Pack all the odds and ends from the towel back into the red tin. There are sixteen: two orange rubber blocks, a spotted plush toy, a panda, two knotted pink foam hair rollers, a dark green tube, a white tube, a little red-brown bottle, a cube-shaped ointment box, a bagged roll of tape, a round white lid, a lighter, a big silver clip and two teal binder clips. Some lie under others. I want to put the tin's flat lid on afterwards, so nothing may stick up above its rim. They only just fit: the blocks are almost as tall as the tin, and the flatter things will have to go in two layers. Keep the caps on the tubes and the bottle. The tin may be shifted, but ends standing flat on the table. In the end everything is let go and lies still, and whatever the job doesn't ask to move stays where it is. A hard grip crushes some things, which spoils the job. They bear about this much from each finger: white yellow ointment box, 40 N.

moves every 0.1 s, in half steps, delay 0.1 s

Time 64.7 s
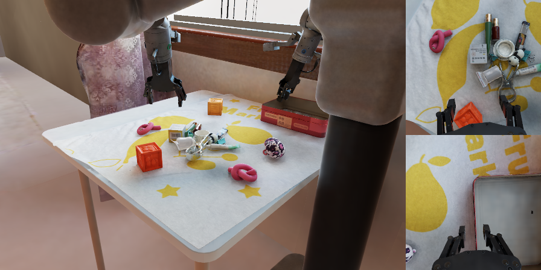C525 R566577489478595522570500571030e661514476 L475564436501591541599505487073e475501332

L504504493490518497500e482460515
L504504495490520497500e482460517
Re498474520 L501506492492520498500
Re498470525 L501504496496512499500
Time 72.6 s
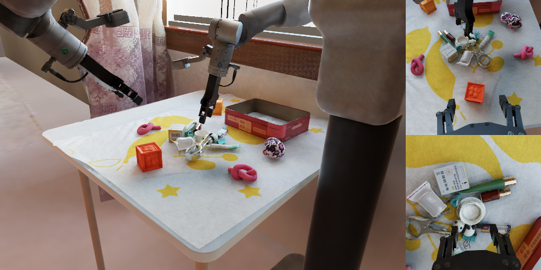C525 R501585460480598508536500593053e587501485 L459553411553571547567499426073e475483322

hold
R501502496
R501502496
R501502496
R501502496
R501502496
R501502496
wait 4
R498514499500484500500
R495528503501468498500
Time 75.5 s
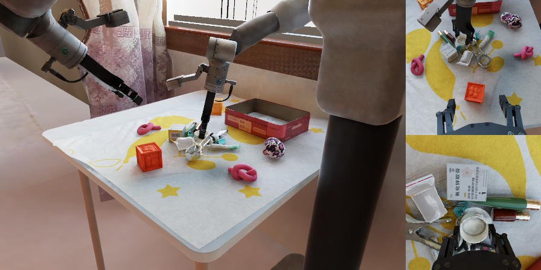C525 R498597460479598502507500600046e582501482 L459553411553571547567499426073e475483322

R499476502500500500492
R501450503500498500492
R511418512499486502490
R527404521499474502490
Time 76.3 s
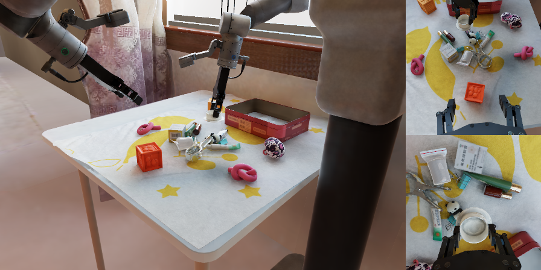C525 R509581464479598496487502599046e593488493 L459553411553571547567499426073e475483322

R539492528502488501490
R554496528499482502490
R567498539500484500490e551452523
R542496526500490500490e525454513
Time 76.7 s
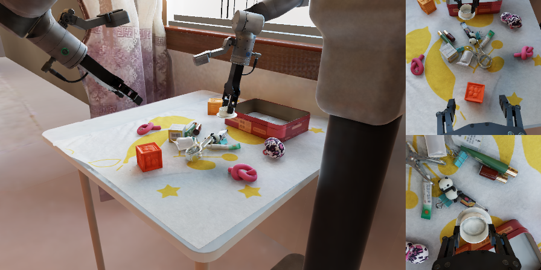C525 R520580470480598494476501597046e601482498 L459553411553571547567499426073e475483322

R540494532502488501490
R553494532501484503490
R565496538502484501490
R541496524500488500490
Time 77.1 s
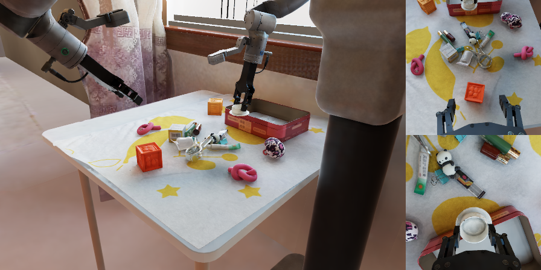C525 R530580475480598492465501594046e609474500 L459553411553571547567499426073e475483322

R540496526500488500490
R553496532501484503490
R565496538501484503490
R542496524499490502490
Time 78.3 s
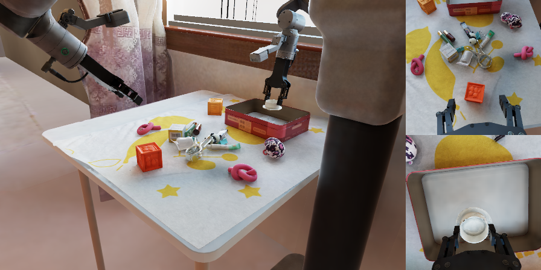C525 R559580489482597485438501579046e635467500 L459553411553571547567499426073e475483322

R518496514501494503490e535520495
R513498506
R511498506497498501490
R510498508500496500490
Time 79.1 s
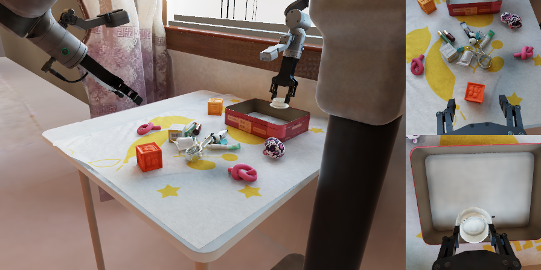C525 R566580493482597483433500574047e644470499 L459553411553571547567499426073e475483322

R497498503
R499498504
R499498504
R499498504
R499498504
R499498504
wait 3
R502518501502498492490
R504536499506494483490
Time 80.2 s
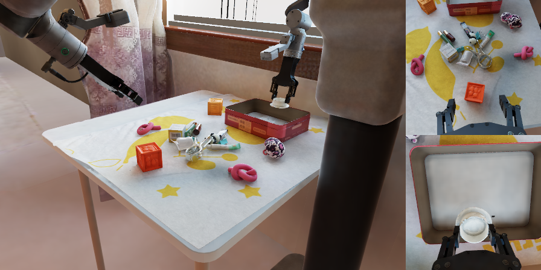C525 R566580494483597484433501574047e642471499 L459553411553571547567499426073e475483322

R504544495504494487490
R504544495
R505542497
R505536497e496526501
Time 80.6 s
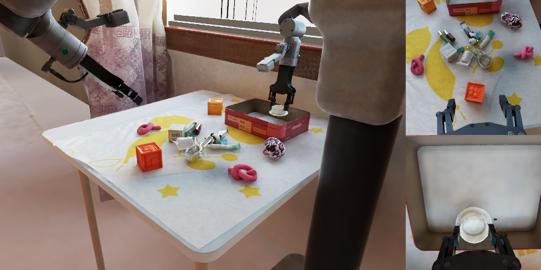C525 R566588493489598486431502573047e637473500 L459553411553571547567499426073e475483322

R503522497e500520500
R502518494
R501518496
R501518496
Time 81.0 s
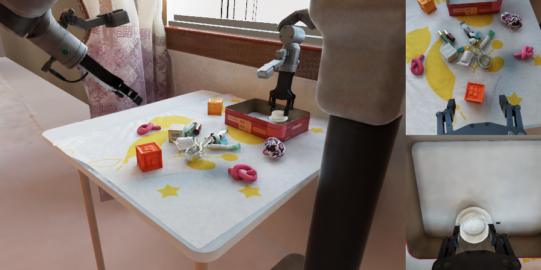C525 R566592493489598486431503573047e636476501 L459553411553571547567499426073e475483322

R501512496
R501512498
R501514498
R501516496
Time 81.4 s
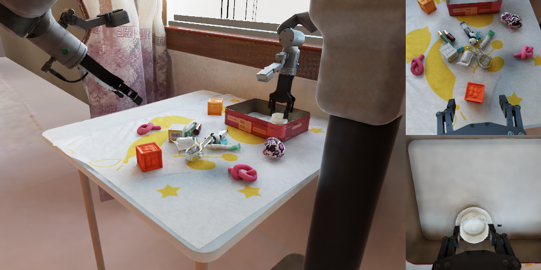C525 R566595494489598486431503573047e635477501 L459553411553571547567499426073e475483322

R501510496498500499514
R501506496498500499508
R501504496
R499504496
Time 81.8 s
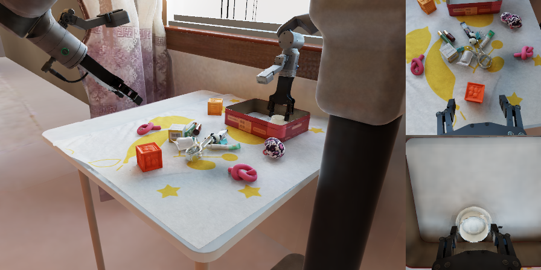C525 R566596493489598485431503573055e634478501 L459553411553571547567499426073e475483322

R499502496
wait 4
R501480498
R501458498
R481430494
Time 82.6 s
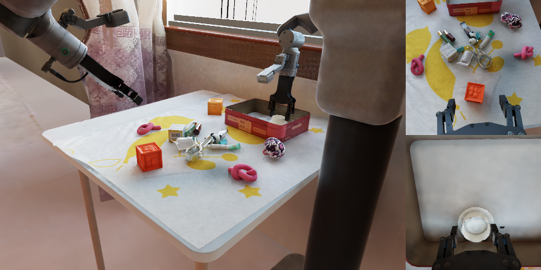C525 R567594493490598485431504573054e635477501 L459553411553571547567499426073e475483322

R466416482
R446438472501498504492
R440472466501498504492
R439488461501498503490
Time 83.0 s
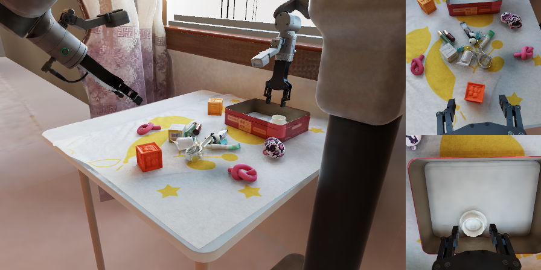C525 R559582488489598485432503573049e634473501 L459553411553571547567499426073e475483322

R440494457499498502494e456522505
R440498457e453528502
R440504457
R440504457
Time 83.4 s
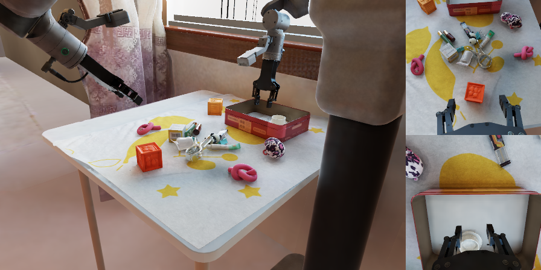C525 R545580479488598485431503572042e623477501 L459553411553571547567499426073e475483322

R440502457501500503500
R440502459
R440502457
R438502459
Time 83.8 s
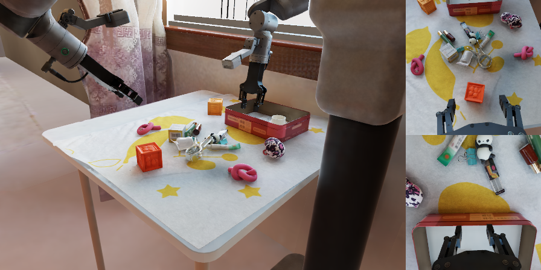C525 R535581471487598486431501573042e613480500 L459553411553571547567499426073e475483322

R438502459
R440504459499498502500
R440504459
R445504463
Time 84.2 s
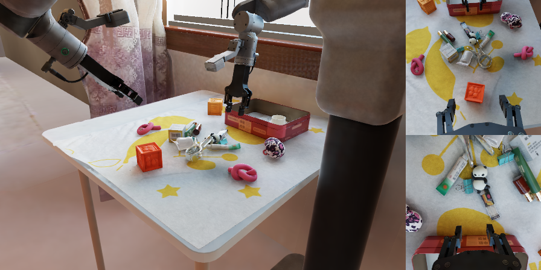C525 R522581463486598485431501572042e601484497 L459553411553571547567499426073e475483322

R464504476501500503500
R472508482
R475512481
R473510481
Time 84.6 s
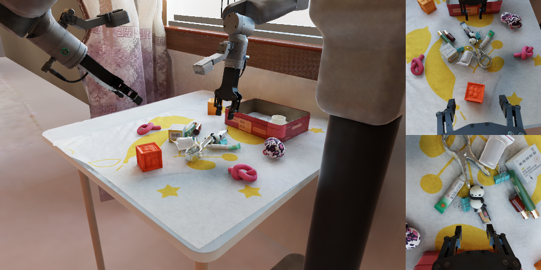C525 R514582458485598486430500572042e593486494 L459553411553571547567499426073e475483322

R479508487
R482506490
R486506491
R488506492e484492492
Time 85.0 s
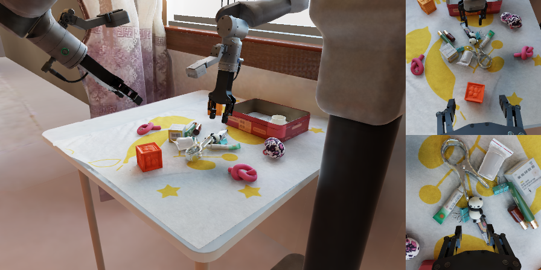C525 R510583455485598486430500572042e589488491 L459553411553571547567499426073e475483322

R490506492e484490492
R488504498
R488504498
R492502499
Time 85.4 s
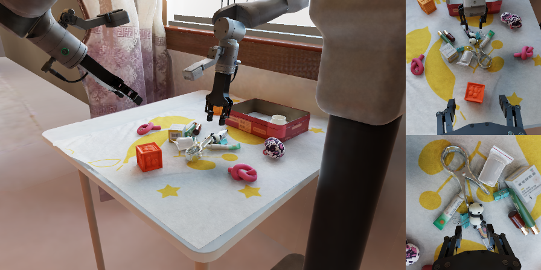C525 R508584453485598486430500572042e586487490 L459553411553571547567499426073e475483322

hold
hold
hold
R497526497500506500500
R494544494500508500500
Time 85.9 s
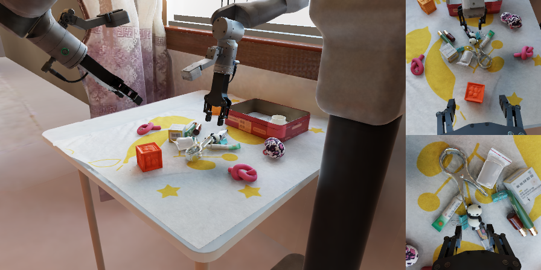C525 R507585453485598486431499572042e585488489 L459553411553571547567499426073e475483322

R497548491498508499500
R497532495
R497524497
R494522498
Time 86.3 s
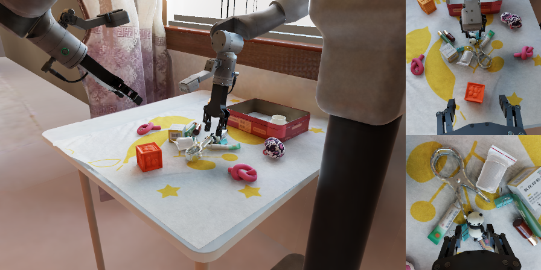C525 R506593452484598486434500575042e584494487 L459553411553571547567499426073e475483322

R496522499
R498520499
R498516499
R498516499
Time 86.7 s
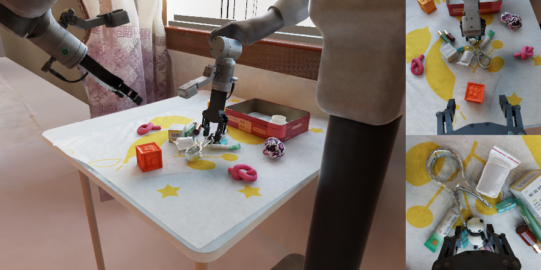C525 R505597451484598486434500575042e583496485 L459553411553571547567499426073e475483322

R498516499
R500514500
R500508500502500501492
R499504502502500501492
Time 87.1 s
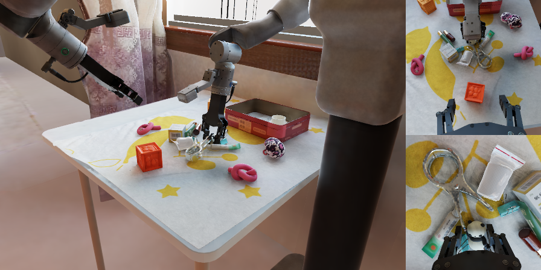C525 R505600451484598486434500576039e582497484 L459553411553571547567499426073e475483322

R500502500500500500484
R500502500500500500484
R500502500500500500484
R500500500500500500492
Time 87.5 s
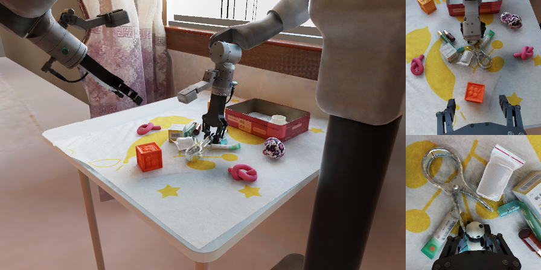C525 R505600451484598486434500576032e583497484 L459553411553571547567499426073e475483322

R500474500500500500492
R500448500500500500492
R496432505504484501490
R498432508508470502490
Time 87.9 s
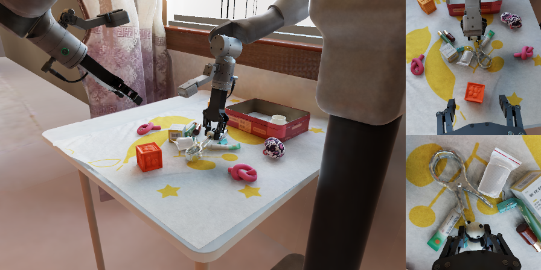C525 R506592450485598485431500573031e583492486 L459553411553571547567499426073e475483322

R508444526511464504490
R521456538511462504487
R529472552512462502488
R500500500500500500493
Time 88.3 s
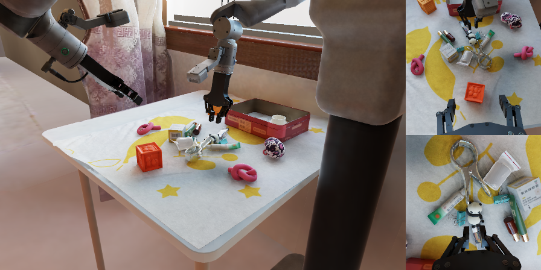C525 R508584455486598488416495554014e583482489 L459553411553571547567499426073e475483322

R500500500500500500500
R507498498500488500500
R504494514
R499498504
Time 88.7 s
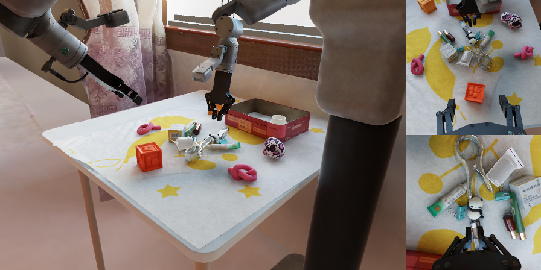C525 R509584456487598488414495551010e584480489 L459553411553571547567499426073e475483322

hold
hold
R496504518498508499532
R494510532494516498532
R494532517492518498521
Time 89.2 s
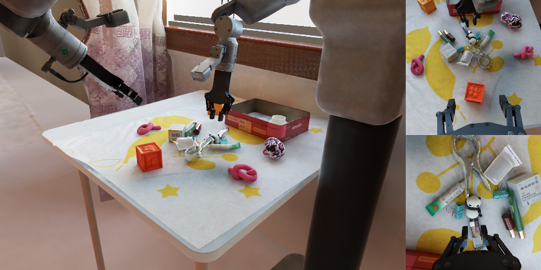C525 R509584458487598487416496554030e584481489 L459553411553571547567499426073e475483322

R494544500494514498500
R497544489496510499500
R496528492498506499500
R498522493
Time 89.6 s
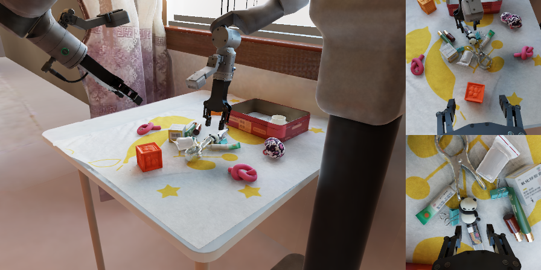C525 R508591459487598486421498561042e583486488 L459553411553571547567499426073e475483322

R496520494497502501500
R497520495
R499518497
R499516497
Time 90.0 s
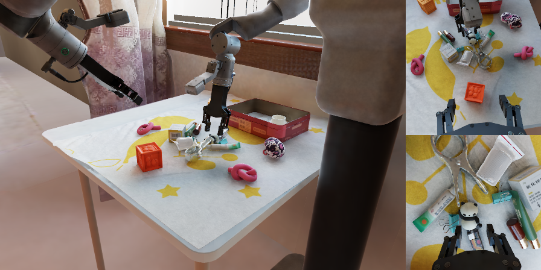C525 R507595458486598484421499562042e583489487 L459553411553571547567499426073e475483322

R499516497
R499516497501502498500e502522494
R501512498e503520497
R499506496498502499492
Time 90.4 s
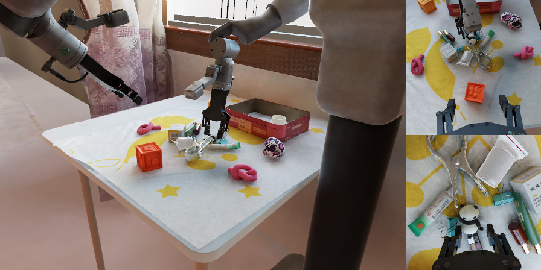C525 R507598458487598485422499562042e582492486 L459553411553571547567499426073e475483322

R498502499499500502492
R498502499499500502484
R501502498500500500484
R501502498500500500484
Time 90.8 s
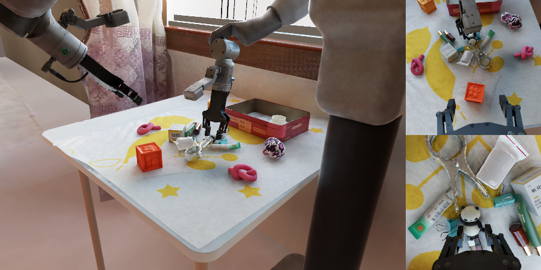C525 R507598457486598485422499563036e583493486 L459553411553571547567499426073e475483322

R501502498500500500492
R503476499500500500492
R503452499500500500492
R495436503502488501490
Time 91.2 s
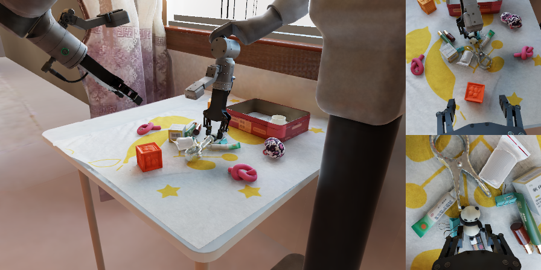C525 R507596457487598485422499563036e583491486 L459553411553571547567499426073e475483322

R495434503506474502490
R503442516510466503490
R511450525510464503490
R520466542510466503490
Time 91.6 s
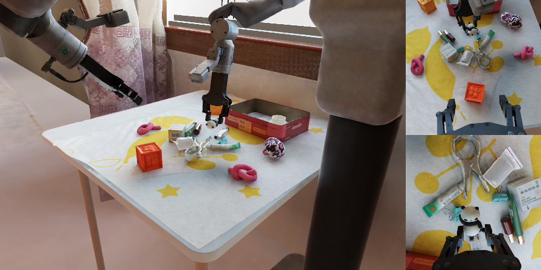C525 R508584458489598485411497546036e583481489 L459553411553571547567499426073e475483322

R524476548510464503490
R529486552510464501490
R528490549508466501490e523482514
R530494550509466499490e523488514
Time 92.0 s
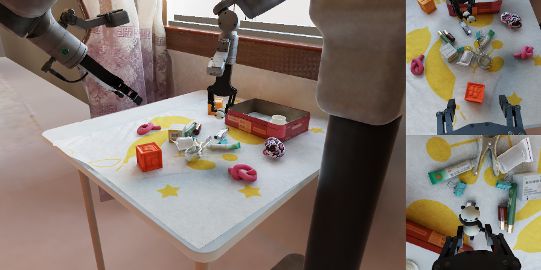C525 R513580467491599489402493520036e586474491 L459553411553571547567499426073e475483322

R529496547508466501490
R529496547506464500490
R530498550507464498490
R529498552509466499490
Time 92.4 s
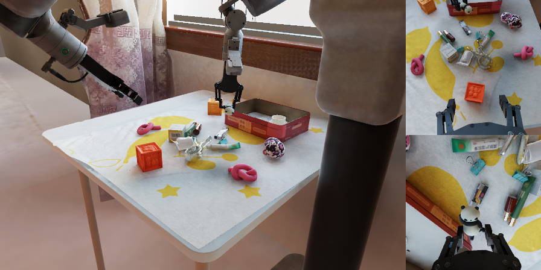C525 R519580476494599492401493493036e590471494 L459553411553571547567499426073e475483322

R529498552506466500490
R528498549506466500490
R527498551507466498490
R527496551505466497490
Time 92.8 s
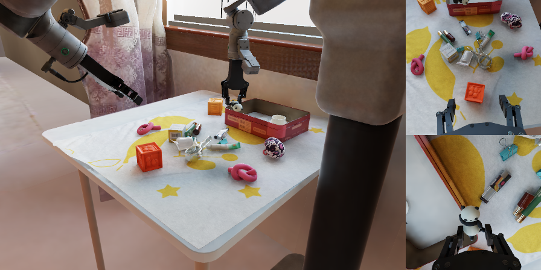C525 R525580486496600495406495466036e594469495 L459553411553571547567499426073e475483322

R527496553505466497490e524502510
R524498548506468500490e524506510
R520500534503474499490
R519500525501480498490
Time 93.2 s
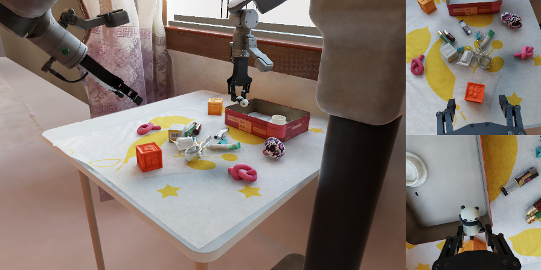C525 R531580495499600498417498444036e597468496 L459553411553571547567499426073e475483322

R508498520502490501490
R507498517502492501490
R508498515503488499490
R509498518503490499490e513510506
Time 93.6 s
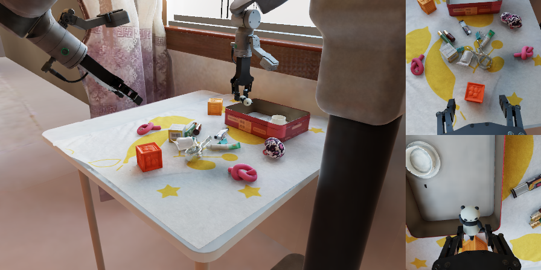C525 R533580499500600499424499436036e599468497 L459553411553571547567499426073e475483322

R506498515500492500490e513512506
R507502511500492500490
R506500513500490500490
R507500511500492500490
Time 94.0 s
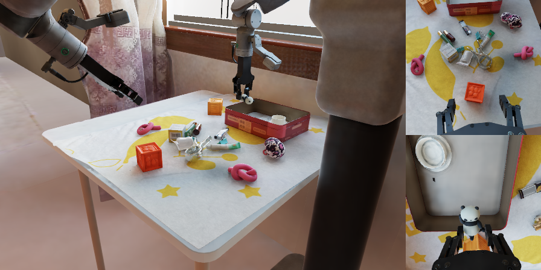C525 R535579502500600500429500430036e600469498 L459553411553571547567499426073e475483322

R506500508
hold
hold
hold
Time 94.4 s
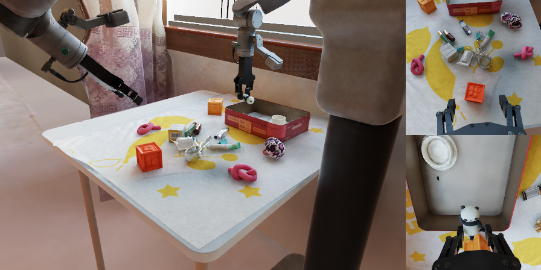C525 R536580503500600500430501428036e601469498 L459553411553571547567499426073e475483322

hold
R501502504504510501490
R501506509505520504490
R504508508504522506490
R506508506505522504490
R506518500502512501490
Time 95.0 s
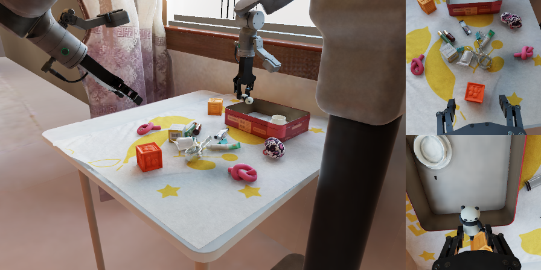C525 R535580505497600505421501438036e602469498 L459553411553571547567499426073e475483322

R503524497
R503534499
R501540498
R503540499e496534499
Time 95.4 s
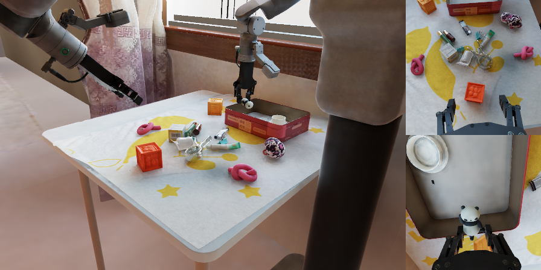C525 R536585505497600505419501441036e602472498 L459553411553571547567499426073e475483322

R503534499e498530499
R501522496
R499518496
R499518497
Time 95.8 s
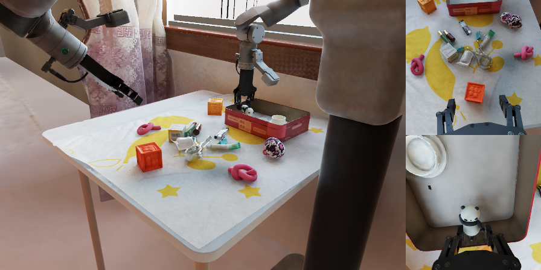C525 R536591505497600505419501441036e601476498 L459553411553571547567499426073e475483322

R501520498
R503514499
R500512500
R497514501
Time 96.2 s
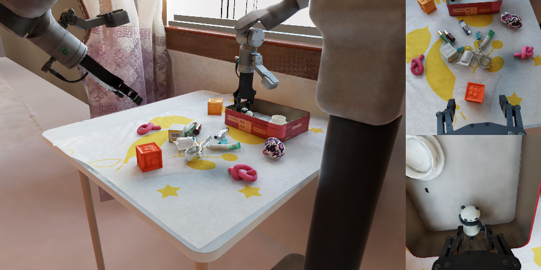C525 R536593505497600505419501441036e600478498 L459553411553571547567499426073e475483322

R499516502
R500512500500500500514
R500508500500500500507
R501504498
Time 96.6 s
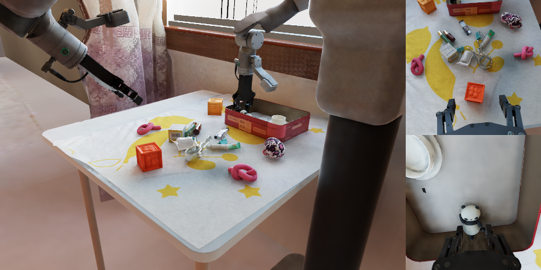C525 R535595506497600505419501441041e600479497 L459553411553571547567499426073e475483322

R501504498
R501504498
R503504499
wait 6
R500478500
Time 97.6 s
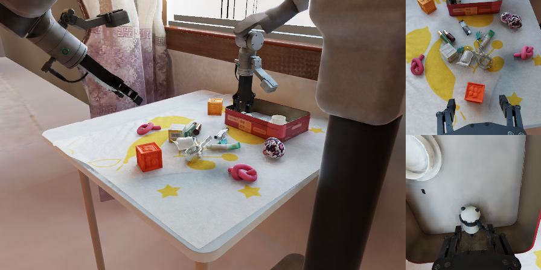C525 R536596505497600505419501441042e600479497 L459553411553571547567499426073e475483322

R500456500
R487430483499498502500
R478418463498494499500
R469442446498490499500
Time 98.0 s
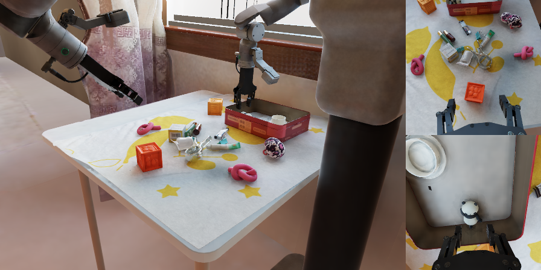C525 R536587503498600505420501441042e601475498 L459553411553571547567499426073e475483322

R466472436499490502500
R471488434497492501500
R471492434498492499500
R469494433500490500500
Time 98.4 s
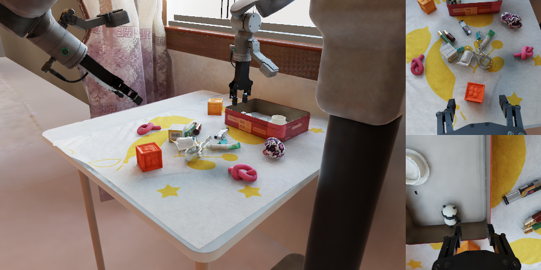C525 R530581491498600503423501436042e598472497 L459553411553571547567499426073e475483322

R472498432498490499500e470514488
R474500431498492499500e471518486
R472502426498492499500
R473500428496490499500
